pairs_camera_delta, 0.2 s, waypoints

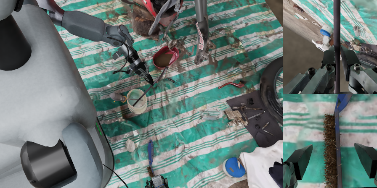R 63 432 1024, -18 -11 98, 94 -33 13, 67. L 57 -55 1034, 60 77 21, 40 -52 75, 10. Camera 1150, 0 -37 -93

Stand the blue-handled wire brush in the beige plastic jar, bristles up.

R: position x=-4 y=+4 z=+11 rotation rx=+0.0 ry=-0.3 rz=-0.5 grip=-1 | L: position x=+1 y=+0 z=+0 rotation rx=+0.1 ry=+0.1 rz=+0.0 grip=-10
